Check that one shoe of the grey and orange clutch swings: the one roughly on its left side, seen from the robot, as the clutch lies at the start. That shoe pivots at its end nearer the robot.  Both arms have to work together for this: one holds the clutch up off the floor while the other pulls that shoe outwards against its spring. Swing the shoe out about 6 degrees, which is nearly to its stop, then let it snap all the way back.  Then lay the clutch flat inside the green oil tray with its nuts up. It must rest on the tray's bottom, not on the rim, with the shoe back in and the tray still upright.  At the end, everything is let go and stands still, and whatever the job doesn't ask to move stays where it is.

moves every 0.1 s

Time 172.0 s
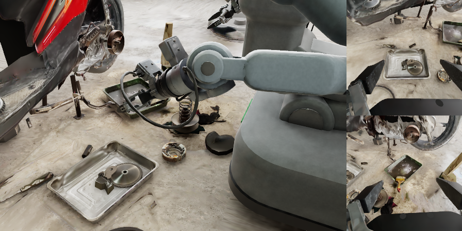C534 R533613586419558510513502599102e672565530 L472617432439563548563502577102e605566375

R490505490500499499460 L498503504499501499460
R481510479500498498460 L497506508498503498460
R474511470499497498460 L495506510498504499460
R482506479499498499464e498501522 L496504506499502499464e487493484
R483507479500498499476e498499526 L497505506499502499476e485491482
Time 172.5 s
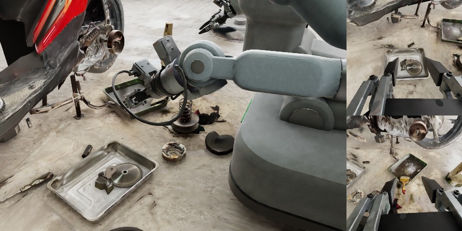C534 R526617578421560509512502599047e669568536 L470619435442565549566503575046e600567371

R482513475500497497487 L499508508498503498486
R477515468499497497500 L498508510498503498500
R483507479 L497504507e484494486
R484508478499497499500e491505525 L497504507499502499500e482491483
R483514476500497497500e488507531 L499508508498503497500
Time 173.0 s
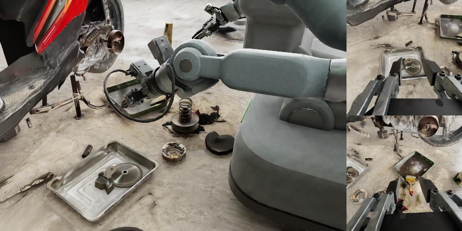C534 R517623568423564506509501600039e665572545 L469622439446568549570503572037e592564363

R481519470500497497500 L498509510498504497500
R487512479 L497504507
R488513479499498498500e487509518 L498505507499502499500e482488485
R486518477499498497500e482512523 L498506509499502499500e476485481
R484521470499497497500 L500509510498504498500
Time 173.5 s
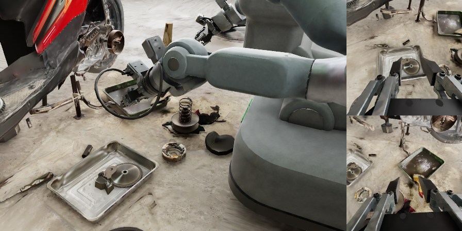C534 R510631556426567504506501600039e657579555 L468625443450571550573503568037e582561357

R489514480 L501507506498502498500
R490515479500498498500e482506524 L499505507498502499500
R489520477500498497500e477507528 L499506510499503499500e473487485
R488524470500496497500 L498507511499504498500e467482482
R492515480500497498500 L501508505498503498500
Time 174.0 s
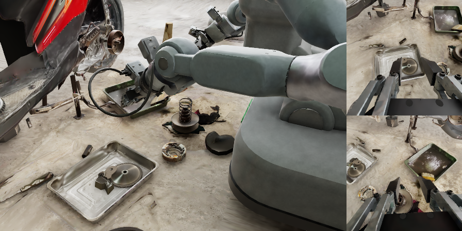C534 R505640545429570501503501600039e647584563 L467628447455573551576502565037e571557352

R493517480499498498500e481508514 L501507505498502498500
R492521478500498497500e477511513 L500506509498502498500e473487490
R491527472500497496500 L498506511498503499500e465482488
R493517480 L501506506498503499500
R495518481500499498500 L502508506498502498500
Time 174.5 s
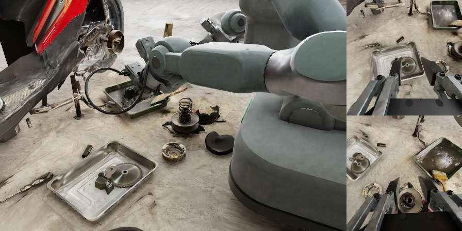C534 R501649535432573499501502600039e638590565 L468631451459576550579502562037e560552348

R495523479500499498500e480510505 L500507508498503498500e470485493
R495528472499498497500e476511506 L500506511499504498500e462479492
R496519483500498498500 L501506505498502499500
R497519482500498498500 L503508505498502498500
R497524479500498497500e481509500 L502507509498503498500e468483498
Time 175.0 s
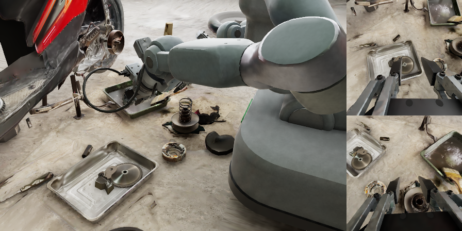C534 R499660525435576497498502600039e630594566 L468633455463578550581501558037e547547347

R498529474500498496500e477511501 L500507510498503499500e460477498
R497519483 L501505506498503499500
R499520482500498498500 L502506506499502498500
R500525480500498498500e484507499 L501506508498503498500
R501530475499498497500e480508499 L501507510498503499500e456473506
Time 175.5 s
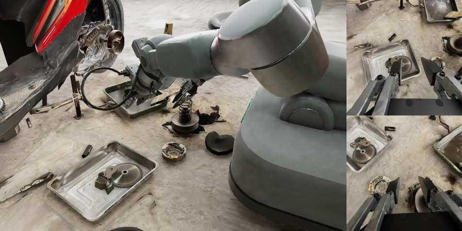C534 R499671515438578496496502600039e622599565 L469636459467580550584500554037e533540347

R500520484500498498500 L500504506e462472506
R501520484500498498500 L503507504497503499500
R502525481500498497500 L504509507498503497500
R503529477500498496500e481508496 L501506508498503499500
R502521485e482504503 L500503508500502499500
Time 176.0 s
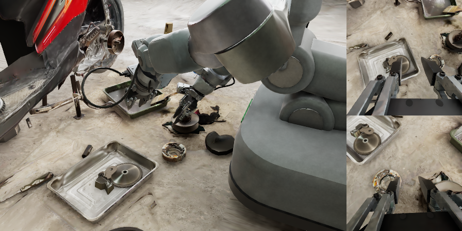C534 R500683506442581494493503600039e615602562 L470639462472583549587500550037e523538349

R501517489500498499500 L500502508500502499500
R502516488 L499503506e495508503
R503516488500499498500 L501503506499501499500e493504503
R503513490e487502501 L501502503
R501510493e486501505 L500501504
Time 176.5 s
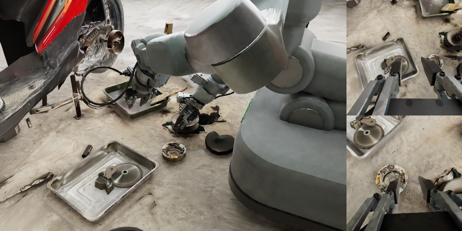C534 R501689501444582492492504600039e611603562 L470640464474584548588500548037e523542350

R500508496501498499500 L501501504500501499500
R502507497 L500501503e494498502
R501505495 L499501502e492495502
R501505494 L499502500
R501506495e489499505 L500501501
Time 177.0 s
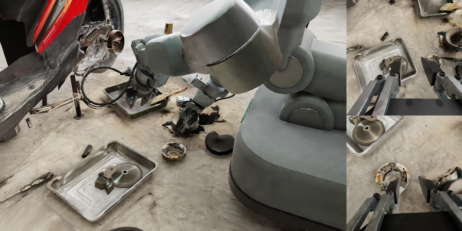C534 R501692500445583492491503600039e608604562 L471641465475584548588499547037e521542351

R501506495e487499507 L500501502499501500500
R500504499
Le495495501
Le495493500
L499500499
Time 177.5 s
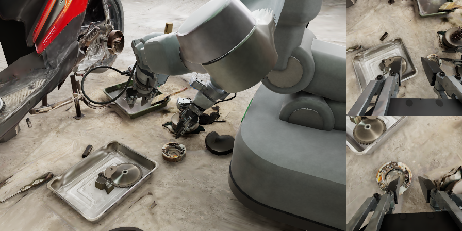C534 R501694498445583492490503599039e605603564 L471641466476584548589499546037e520542352

hold
hold
hold
hold
R494507499
R487513498500499499500
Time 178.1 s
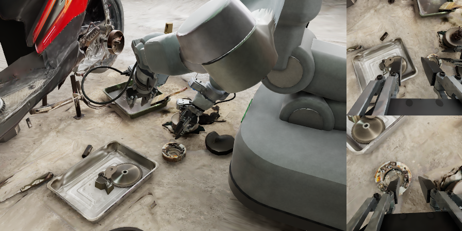C534 R500696499445583492490503599039e604604563 L471641466476585548589499547037e520542352

R487519497
R490521498500498500500
R497522499e488501499 Le495493500
R499520500 Le495492501
R499515498
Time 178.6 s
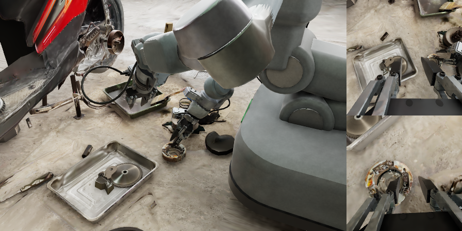C534 R497705499445583491489503599039e598605562 L471641466476584548589499547037e518541352

R500511498
R499505498500500500462
R499501498500500500461
R498498497499500501473
R498499499500500501481
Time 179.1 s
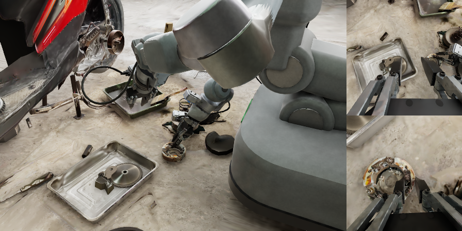C534 R497708498446583491488503599020e597605561 L471641466476584548589499547037e518541352

R499499499500500500481
R499499499500500500481
R498492499 L500502504
R498485499 L501504509
R497472500 L503509522
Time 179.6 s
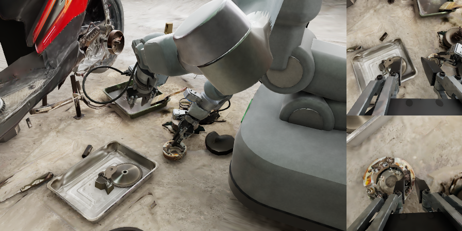C534 R498706500447584493489502599020e598605562 L471643468475585547588500547037e518546353

R493460498498502502490 L504513530e496542515
R489457499498503502490 L505514536e492542520
R488460501498503502490 L504515535
R489463504498503502490e496494513 L505516535
R491474502498502502490e492494513 L504511523
